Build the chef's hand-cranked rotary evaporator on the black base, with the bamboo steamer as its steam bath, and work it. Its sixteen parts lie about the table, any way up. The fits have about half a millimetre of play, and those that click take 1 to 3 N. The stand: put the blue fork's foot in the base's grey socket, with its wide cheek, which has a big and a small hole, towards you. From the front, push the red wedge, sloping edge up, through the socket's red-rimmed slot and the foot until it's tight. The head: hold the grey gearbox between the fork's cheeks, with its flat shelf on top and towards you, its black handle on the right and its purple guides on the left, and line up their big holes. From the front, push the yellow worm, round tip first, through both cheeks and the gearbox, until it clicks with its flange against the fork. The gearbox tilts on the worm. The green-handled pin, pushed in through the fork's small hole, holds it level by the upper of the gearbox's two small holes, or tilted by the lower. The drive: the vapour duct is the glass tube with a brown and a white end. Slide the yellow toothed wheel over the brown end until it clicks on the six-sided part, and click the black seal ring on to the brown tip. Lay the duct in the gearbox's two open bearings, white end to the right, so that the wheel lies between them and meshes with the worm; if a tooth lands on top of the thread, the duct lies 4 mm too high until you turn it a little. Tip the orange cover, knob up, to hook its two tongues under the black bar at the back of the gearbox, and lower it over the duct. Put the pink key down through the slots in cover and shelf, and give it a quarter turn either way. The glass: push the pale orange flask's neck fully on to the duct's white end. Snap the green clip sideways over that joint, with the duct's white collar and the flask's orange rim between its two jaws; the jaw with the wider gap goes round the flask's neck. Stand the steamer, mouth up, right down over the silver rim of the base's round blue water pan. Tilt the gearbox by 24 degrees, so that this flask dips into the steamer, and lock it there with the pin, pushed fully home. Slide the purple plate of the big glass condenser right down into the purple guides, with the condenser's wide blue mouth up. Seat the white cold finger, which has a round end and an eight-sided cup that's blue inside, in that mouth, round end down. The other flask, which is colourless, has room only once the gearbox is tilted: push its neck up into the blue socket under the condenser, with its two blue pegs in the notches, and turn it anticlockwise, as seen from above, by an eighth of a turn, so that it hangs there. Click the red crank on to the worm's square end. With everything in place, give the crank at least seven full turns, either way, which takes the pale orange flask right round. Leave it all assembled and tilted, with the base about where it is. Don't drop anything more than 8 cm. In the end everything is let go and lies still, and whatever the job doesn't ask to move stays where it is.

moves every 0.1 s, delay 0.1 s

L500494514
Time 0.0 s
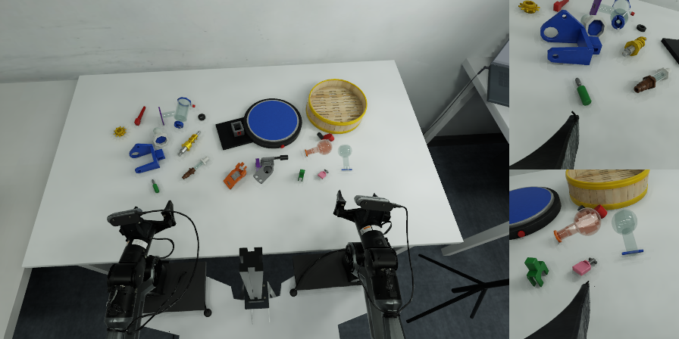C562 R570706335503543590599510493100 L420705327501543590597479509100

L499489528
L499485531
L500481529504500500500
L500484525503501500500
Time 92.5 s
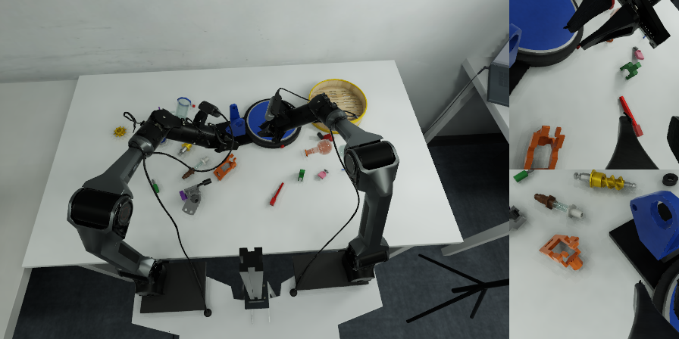C562 R498705388426567508518508598023 L478684370577561517552454428029

R494513466504485488500 L486504530511503489500
R495515462505482486500 L484505533513502489500
R496516460506480485500 L482505533513501489500
R498515461506480484500 L484503528511500491500
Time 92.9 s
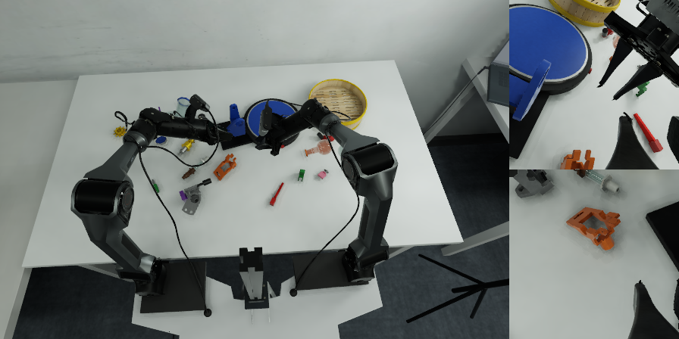C562 R497709378435576499502502600023 L474685378583551522546459421029

R501515462506480484500 L485502524510499492500
R503513464506480485500 L487502520508499493500
R505513465506480485500 L488502517507499494500
R507512467506480486500 L492502511504499496500
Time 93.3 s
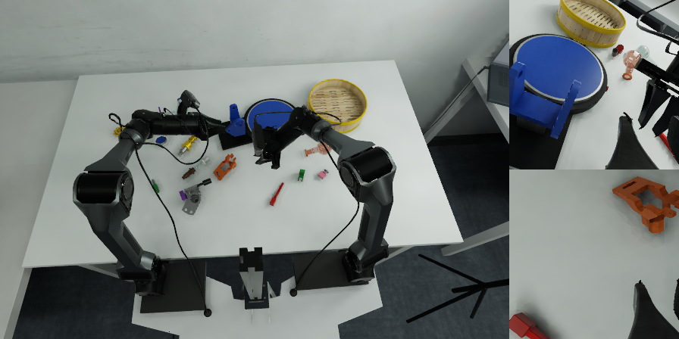C562 R497713366449585492480497598023 L469685385586542527543465417029

R509511468507480486500 L495502506
R510510471507481486500 L498502503
R511509473507481486500 L498502501
R512508476507481487500 L498503501
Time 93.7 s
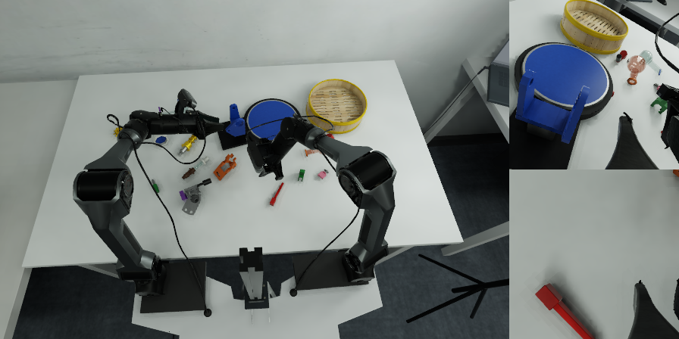C562 R499717357464593489460495591023 L469685386587541529543467416029

R513507477507481487500 L498503501
R513506479508481488500 L499503501
R514505481508482488500 L499502501
R514504483508482489500
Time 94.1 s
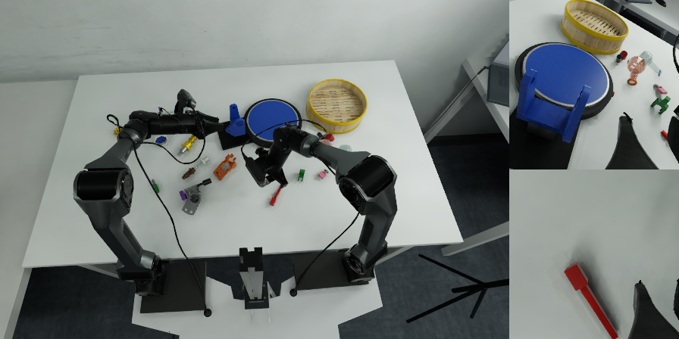C562 R503719351478597491442494581023 L468686386587540529543466417029

R513503486508483489500
R513502488507483489500
R513502489507484490500
R513501490507484490500
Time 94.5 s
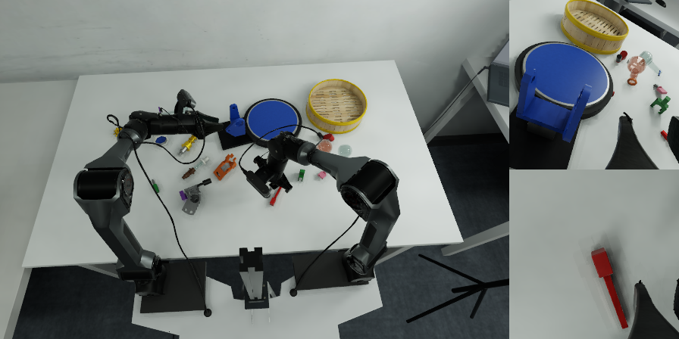C562 R506720347489599496428495569023 L468686386587540529543466417029

R512500491507485491500
R509500494505489493500
R509499495505489494500
R510499494506488493500
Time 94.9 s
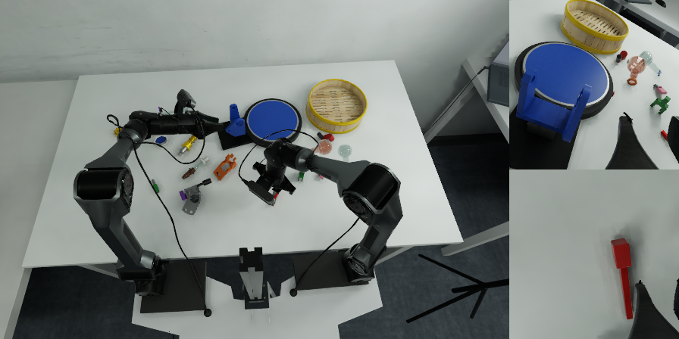C562 R508720345496600501419497559023 L468686386587540529543466417029

R509499495505490494500
R509499496505490494500
R509499496505489494500
R507499497504491495500
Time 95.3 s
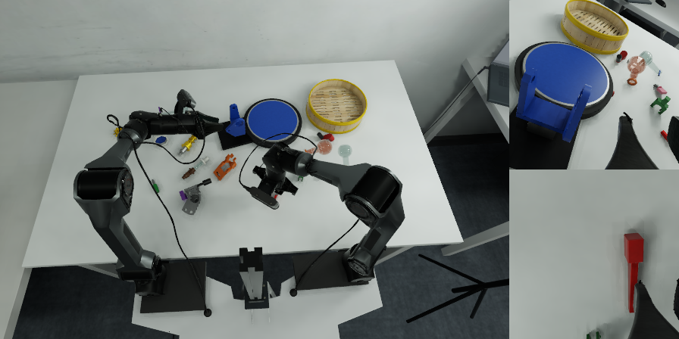C562 R511719344502600506414498550023 L468686386587540529543466417029

R505499498503494497500
R504499499502497498500
R504499499
R503499499
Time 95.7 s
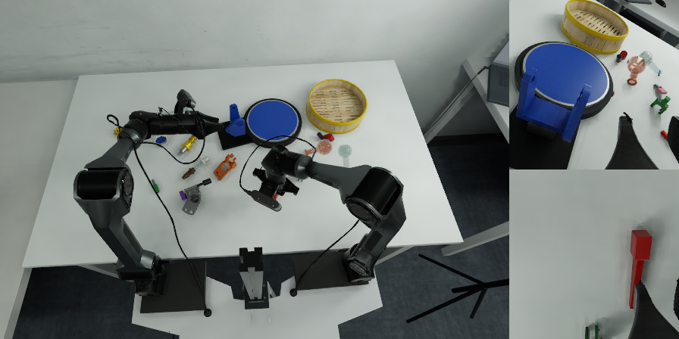C562 R511719344503600508412499547023 L468686386587540529543466417029

R503500498
R503500499
hold
hold
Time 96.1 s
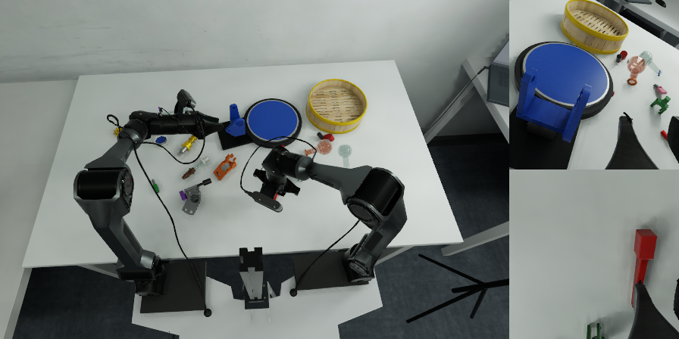C562 R512719344504600509411500546023 L468686386587540529543466417029

hold
hold
R501510501
R502518503
R502522504
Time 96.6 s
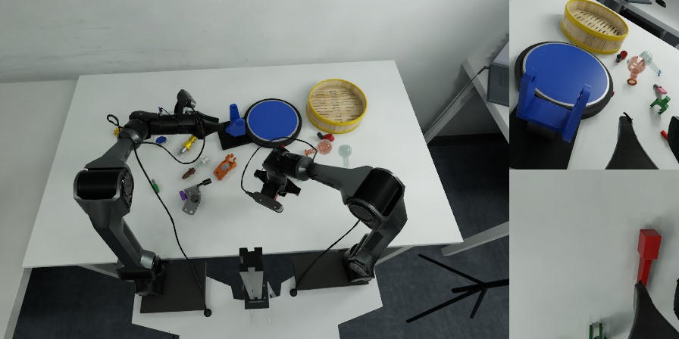C562 R513721343505600509411500545023 L468686386587540529543466417029

R500522505
R500520504
R500517504
R501515504
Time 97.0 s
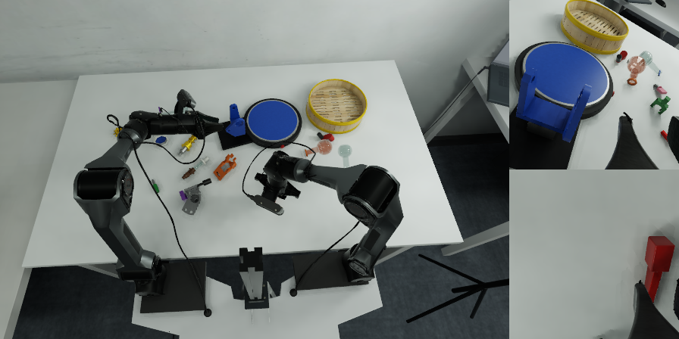C562 R513726344504600509411500545023 L468686386587540529543466417029

R501514503
R501511503
R500511503
R501512503
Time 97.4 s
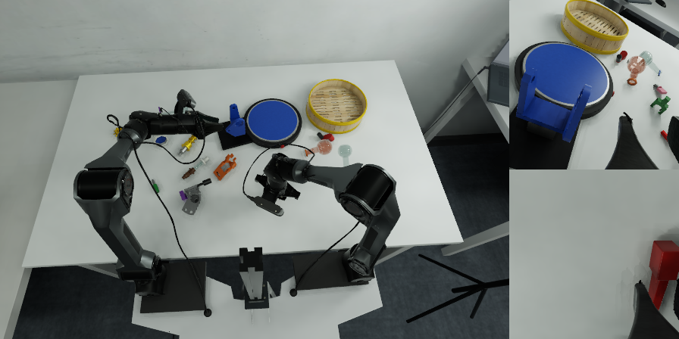C562 R513728344504600509411500545023 L468686386587540529543466417029

R501511503
R501509502
R501506502
R501505502
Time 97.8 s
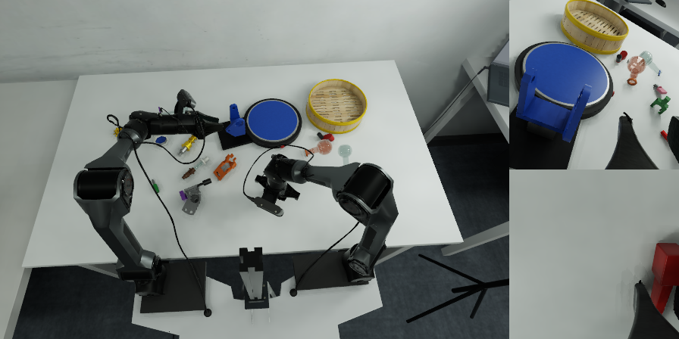C562 R513730344504600509410500545023 L468686386587540529543466417029

R500505502
R501505502
R500504501
R500502501
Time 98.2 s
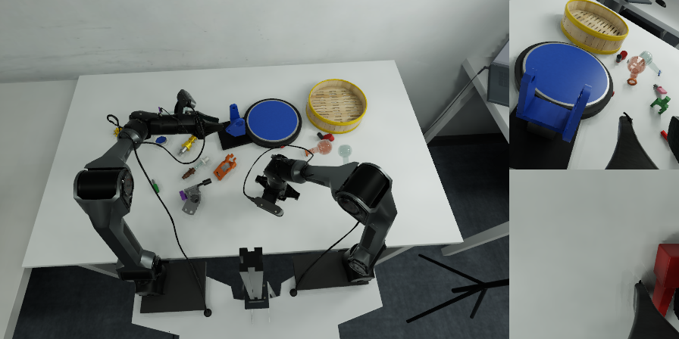C562 R513731345504600509411500545023 L468686386587540529543466417029

hold
hold
hold
R500500500500501500477
R500500500500501500477
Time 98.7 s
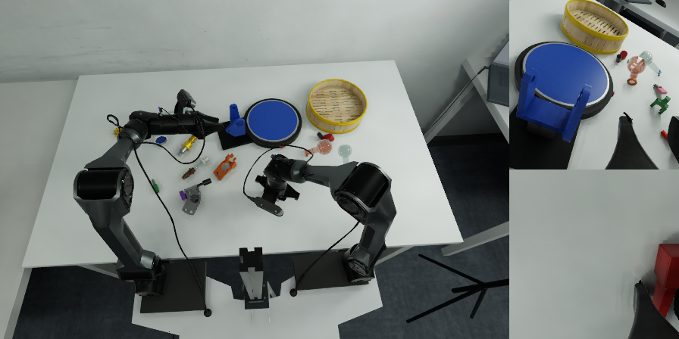C562 R513731345504600509411500545009 L468686386587540529543465417029

R500500500500501500491
R500500500500500500494
R500500500500500500494
R500500500500500500494
R500496499
R500491499
R500482499
R499472500
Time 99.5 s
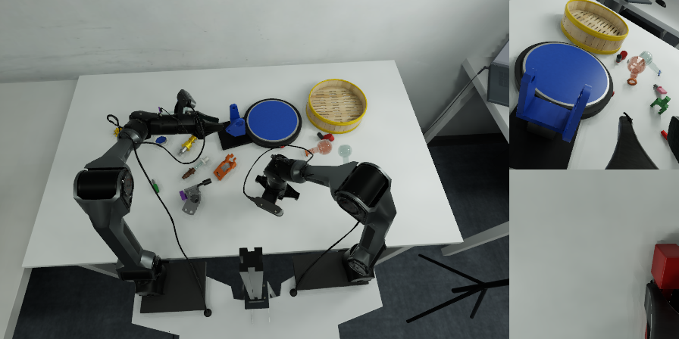C562 R513731344505600508411501545007 L468686386587540529543465417029

R499475500
R498483500
R498491499
R498493499
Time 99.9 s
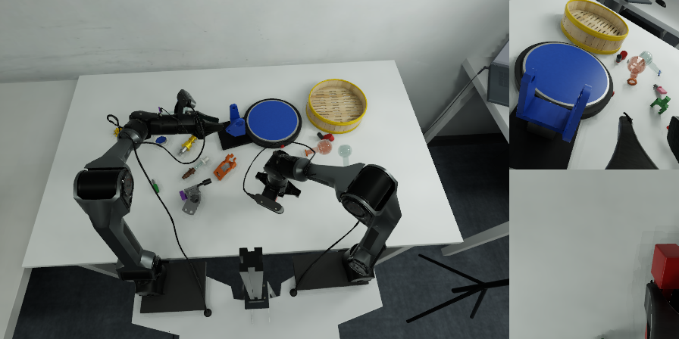C562 R514726345505599509411501546007 L468686386587540529543465417029

R497493500
R497493500
R498494500
R499496499
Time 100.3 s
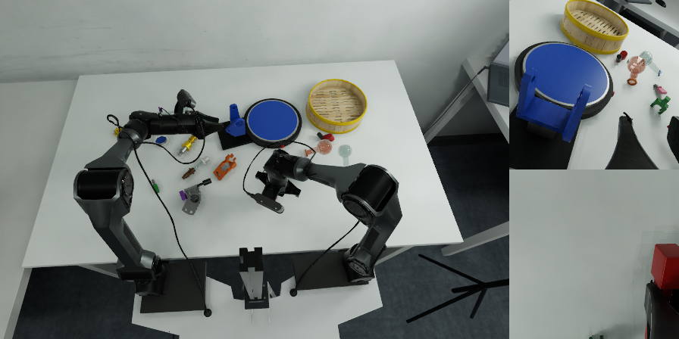C562 R513725345505599509411500545007 L468686386587540529543465417029

R499498499
hold
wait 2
R498499507503502502494 L503495495496499499500
R496497514507504505494 L505491491492497498500
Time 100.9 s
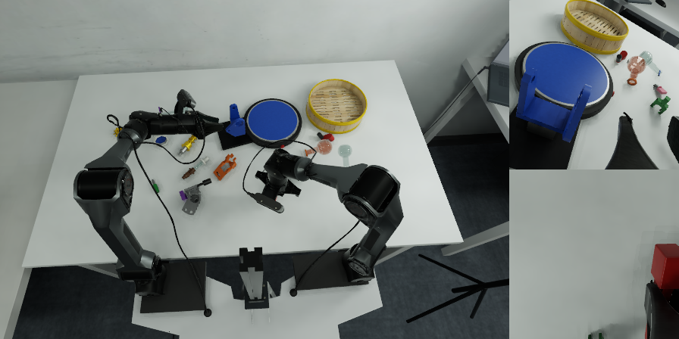C562 R513724345504599509411500545007 L468686386587540529543465417029

R493494526512507509494 L506484486486494496500
R491492535516509513494 L507479480482492495500
R491490538518510515494 L509478476480492494500
R491488538518510515494 L509479475479492494500
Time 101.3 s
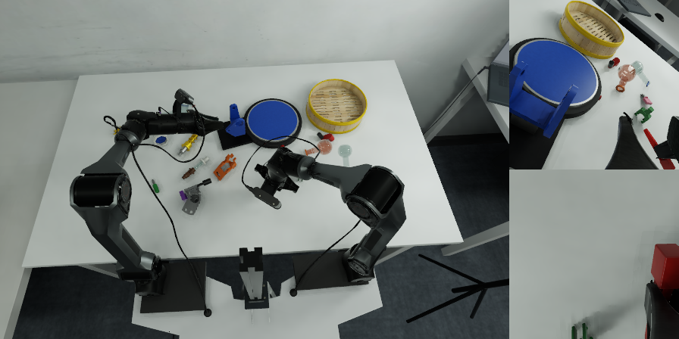C562 R510722353493597522416483551007 L470679382587538530547448429029

R491485536518509516494 L509481475478491494500
R490482535518509517494 L508482474478491494500
R489479533517508519494 L507483474478491494500
R488476531516507520494 L507483474479491494500
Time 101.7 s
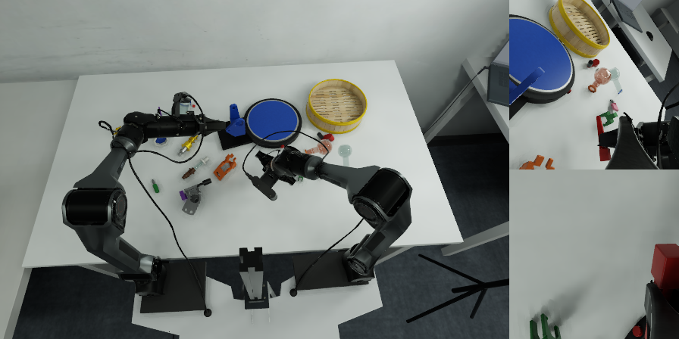C562 R507717362481590538425462554007 L472672376588537529547431446029

R488474528515506521494 L506484474479491494500
R488472526515505521494 L506485474479491494500
R487469522514503522494 L505486475478491495500
R486467519513502523494 L504487475479491495500
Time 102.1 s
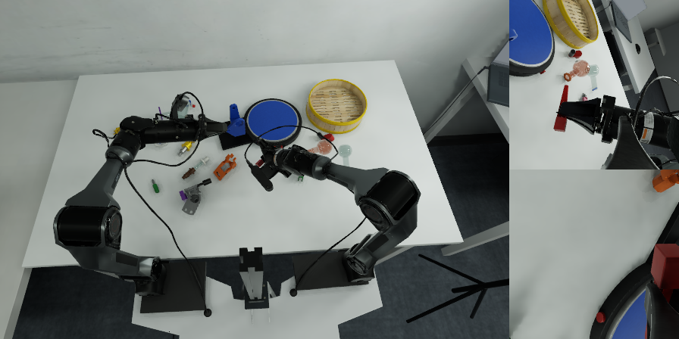C562 R502708372463576554442436550007 L475665367589535529543414472029

R486465515512501524494 L504488475479491495500
R485463511511500525494 L504489475480491494500
R486462507509499526494 L503490476480491494500
R486461503508497526494 L503491476481492494500
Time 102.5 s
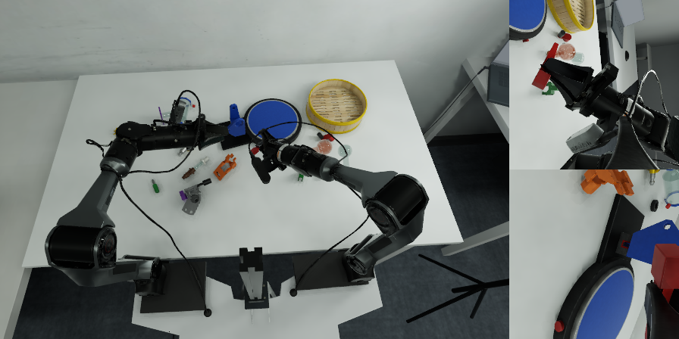C562 R498699376449560562458420543007 L476660360589535530538408493029

R485461497507494526494 L502492478481492495500
R485461493507493525494 L502493478482493495500
R486460488505492525494 L501495480484493496500
R487461485504491525494 L501496481485494496500
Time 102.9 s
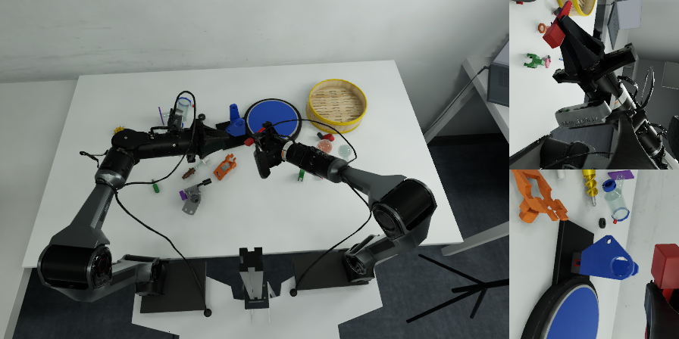C562 R493686375431537563482408535007 L477656351590533529528406518029

R489462480503489524494 L501497483487494497500
R490464477502488523494 L501497484488495497500
R491466474501487522494 L500498486489495497500
R492469473500486520494 L500499488490495497500
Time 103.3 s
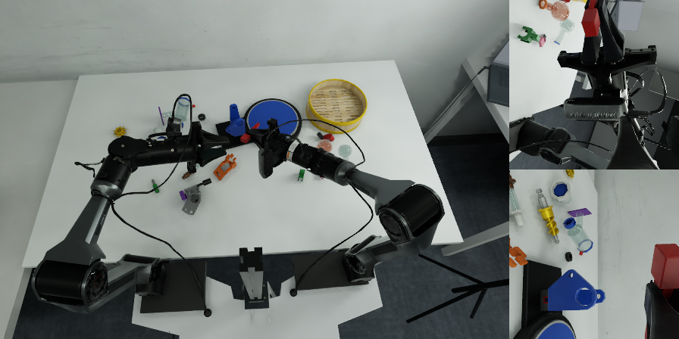C562 R490674370418518555501405532007 L478654346590532529522408534029

R495479480499490514494 L500501492494497499500
R496482480499490512494 L500502496497498500500
R498485481498491511494 L500502499
R498487482498492510494 L500503499
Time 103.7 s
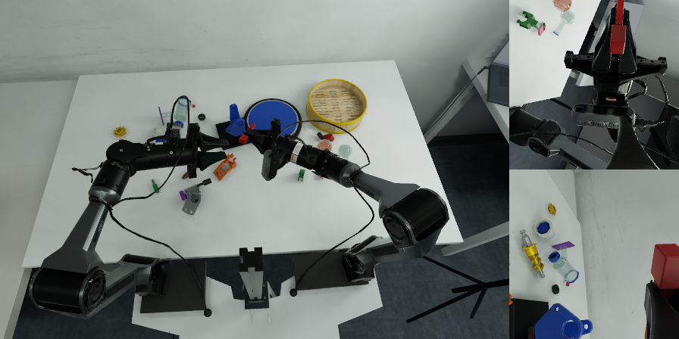C562 R489668364412506547511406534007 L478653344590531529518410540029

R498488483498492509494 L500503499
R499490485499493507494 L500503499
R500491486498493507494 L499502499
R500493488498494506494
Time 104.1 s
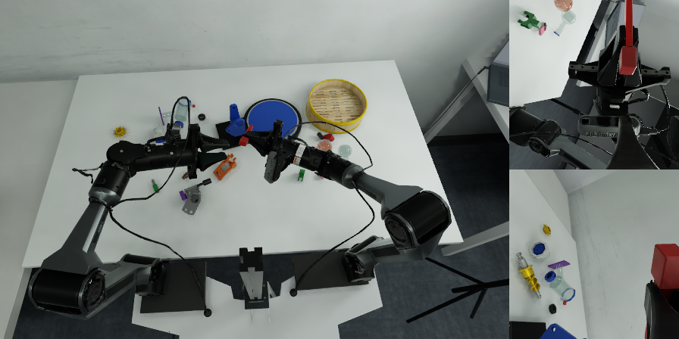C562 R489664360409501542515408535007 L478654344590532530519410539029

R500494488498494505494
R499494488498495505494
R500494487498495505494
R500495489498495505494
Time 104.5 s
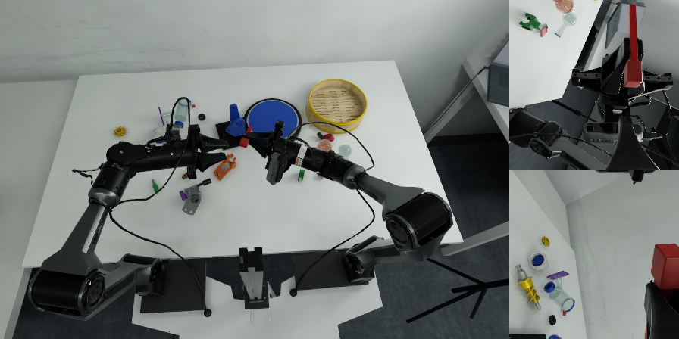C562 R489662358408498539517409537007 L478654344590532530519410539029

R499496491499496504494
R500498494499497503494
R500500495499498502494
R500500495499498502494
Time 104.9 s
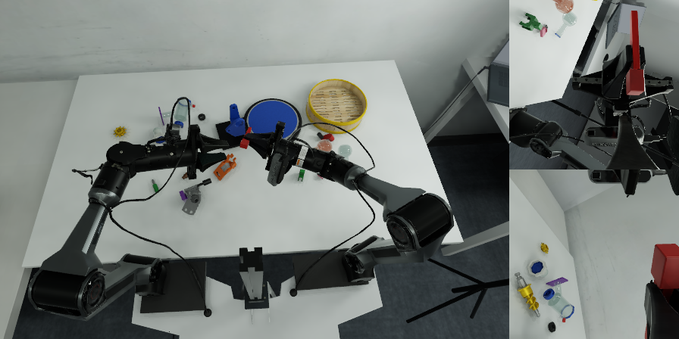C562 R489661357407496537519409537007 L478654344590532530519410539029

R500500496499498502494
R500499497
hold
hold
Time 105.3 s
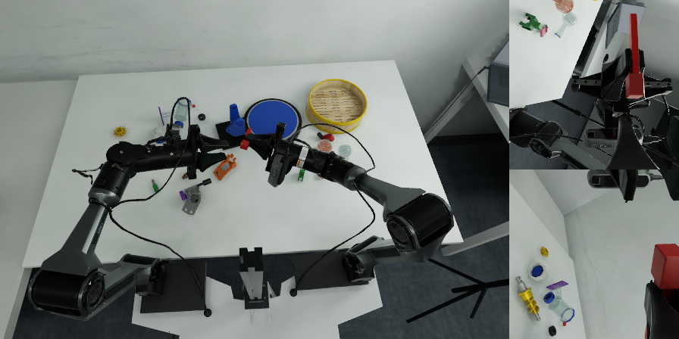C562 R489661356407494535520410538007 L478654344590532530519410539029

hold
hold
L509503504500498501500
L517505507501497501500
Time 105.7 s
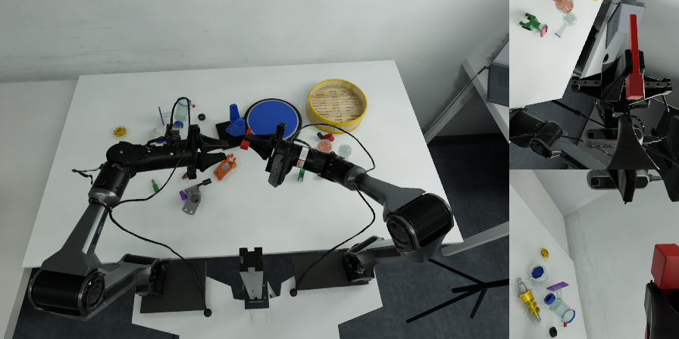C562 R489661356407494535520410538007 L478654344590532530519410539029

L519507509501496501500
L512506509500497501500
L511507508
L511506507
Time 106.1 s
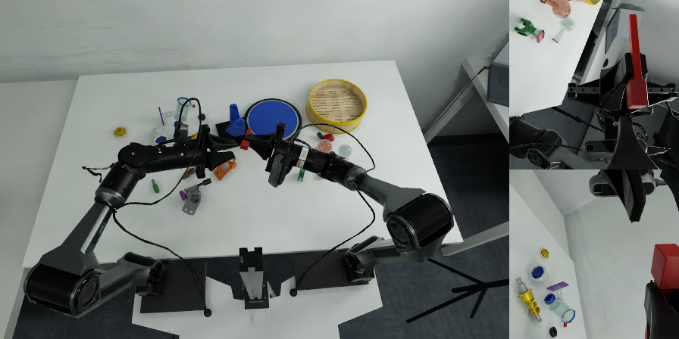C562 R489661356407494535520410538007 L483655345588533533520409538029

L511505507
L510504507
L510503506
L507500505
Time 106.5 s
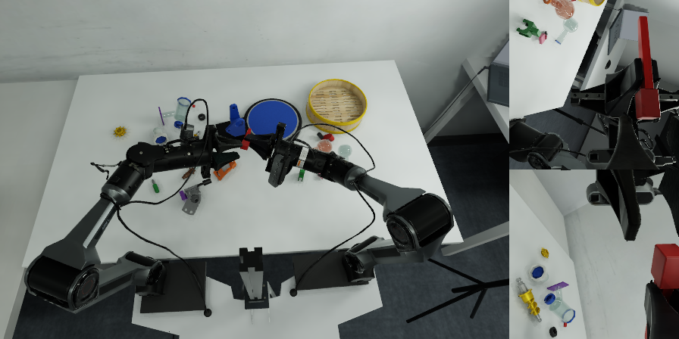C562 R489661356407494535520410538007 L486658347588534533521410539029

L507500505
L508500506
L508500506
L506498505
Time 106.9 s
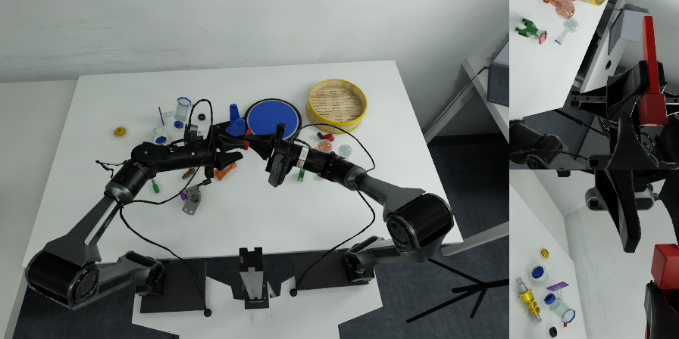C562 R489661356407494535520410538007 L488659347588534533521410539029

L504497504
L503497504
L502497504
L502497504
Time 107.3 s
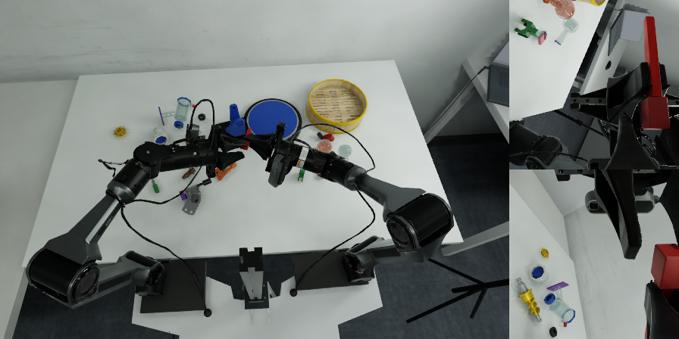C562 R489661356407494535520410538007 L489659348588534533520410539029

L501497503
L501498501
hold
hold
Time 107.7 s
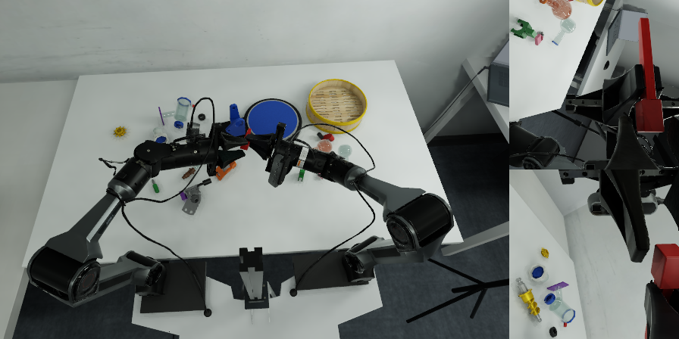C562 R489661356407494535520410538007 L489658348588534533520410539029

hold
L500500500500500500471
L500500500500500500471
L500500500500500500484
L500500500500500500488
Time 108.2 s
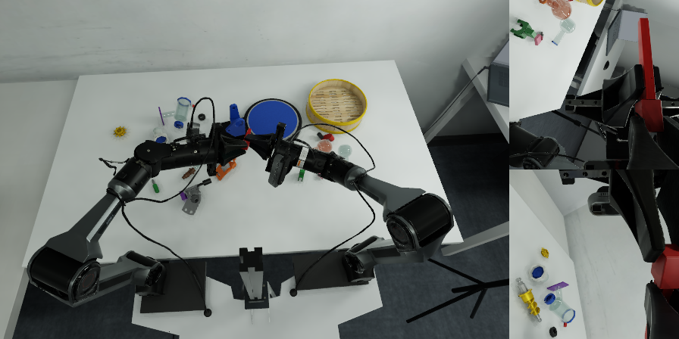C562 R489661356407494535520410538007 L489658348588534533520410539013

L500500500500500500488
L500500500500500500488
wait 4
R500500500500500500515
R500500500500500500514
R500500500500500500511
hold
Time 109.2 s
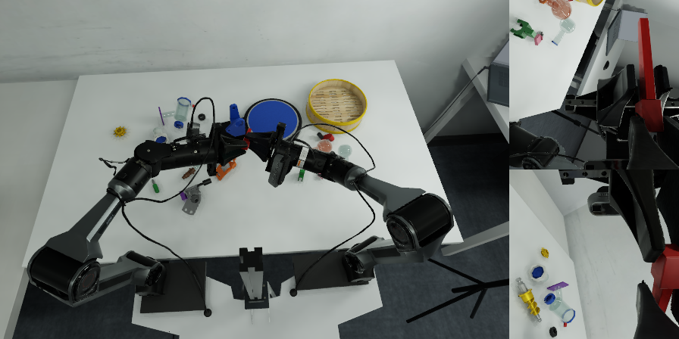C562 R489661356407494535520410538019 L489658348588533533520410539013

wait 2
R505501498
R509501496
R515501493
R518498490
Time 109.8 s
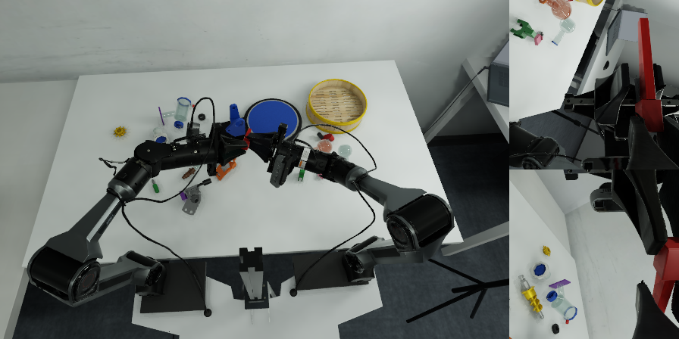C562 R491662356407495536519410539020 L489658348588533533520410539013

R517497490
R511497492
R509498493
R508498494
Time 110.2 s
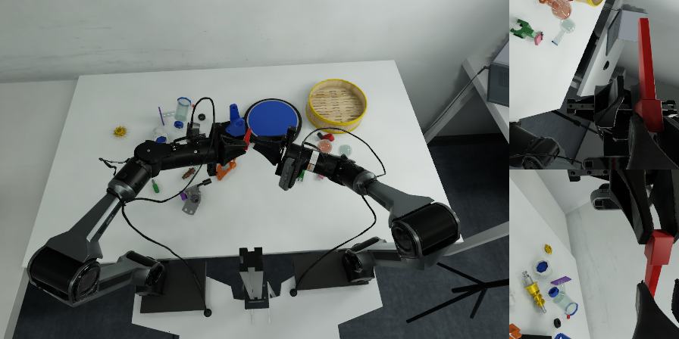C562 R496662354407495536520410539020 L489658348588533533520410539013

R509497494
R509497494
R509497494
R509498494
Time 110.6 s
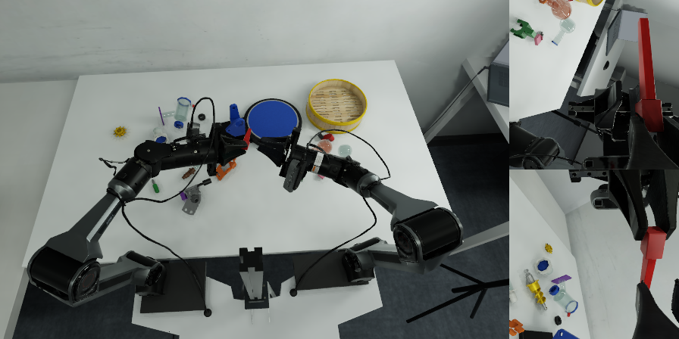C562 R499662353407495536520410539020 L489658348588533533520410539013

R506498495
R504498496
R502497497
R501497498
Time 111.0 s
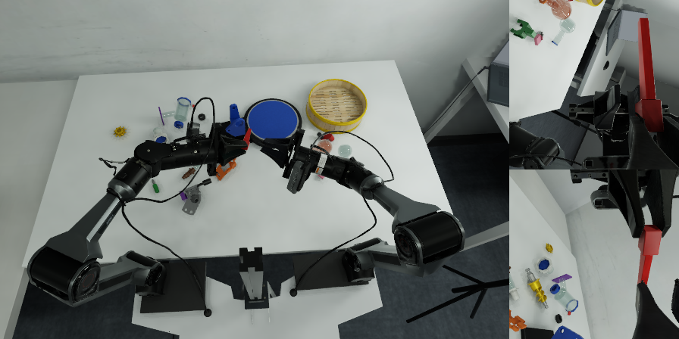C562 R501663352407495535520410539020 L489658348588533533520410539013

R501497498
R501497498
R500498499
hold
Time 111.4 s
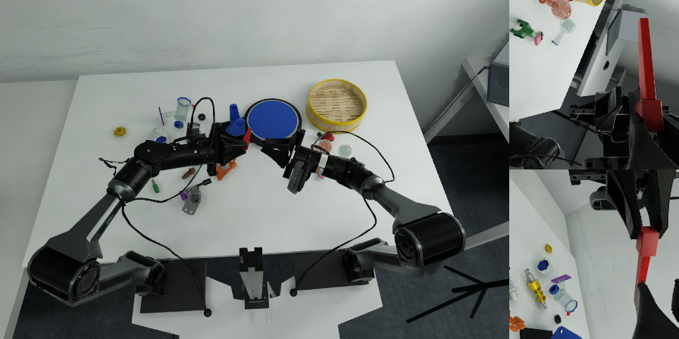C562 R501662352407494535520410539020 L489658348588533533520410539013

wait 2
R502504511496502499500 L502511497497501504490
R505508522493505499500 L504521495495502507490
R508514534489508499500 L505533492493502512490
R511520543486510498500 L504539490492503514490
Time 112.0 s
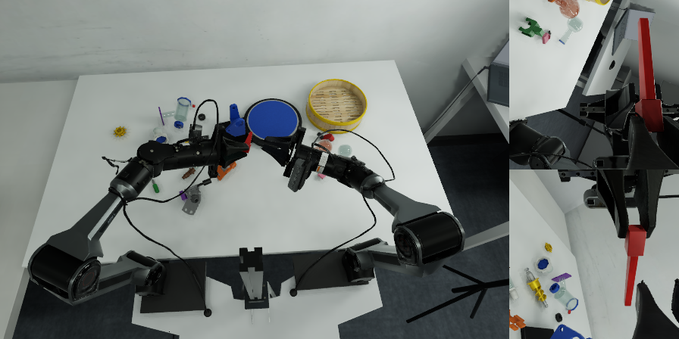C562 R502663355408496538521412543020 L490663347587540530525413542013

R511520542486510498500 L503539491492502514490
R513520542486511499500 L501541490492502515490
R514521542485511499500 L500543489493502516490
R514521540486511499500 L499541489493502516490
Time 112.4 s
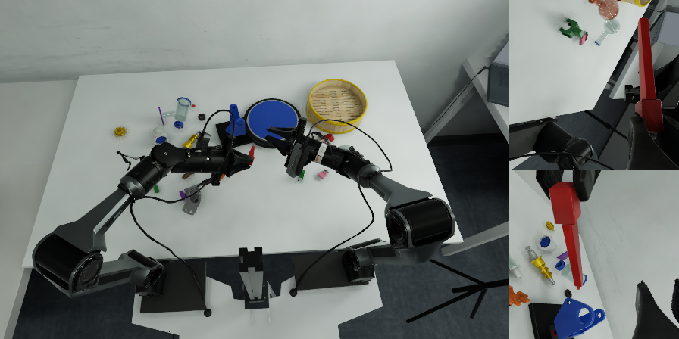C562 R504668366411503546524418552020 L492673344581553524538420547013

R516522541486511500500 L497542489494502517490
R518524540486512500500 L495543490495501518490
R518522538487511500500 L495540491496501517490
R519523538487512501500 L493541491497501518490
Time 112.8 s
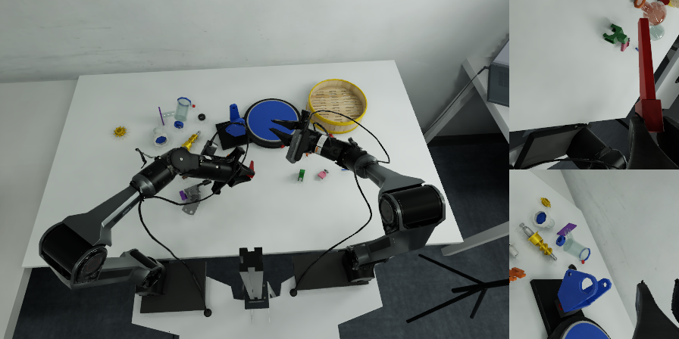C562 R509675378417512554529426560020 L492685341571568518553431550013

R520524538487512501500 L492543490498501519490
R518522533488511501500 L492537492499501516490
R520521532488511501500 L491539492501501518490
R521522532488511501500 L490542492502502521490
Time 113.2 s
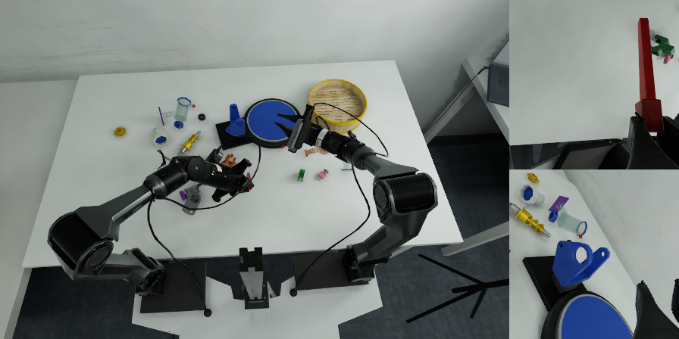C562 R514682389424520562537436567020 L491698337557581514567445550013

R516517524492508501500 L491532495502501516490
R514516520493507500500 L490532497504502516490
R513515519493507500500 L492534497507504518490
R514515520493508500500 L494536501510505520490
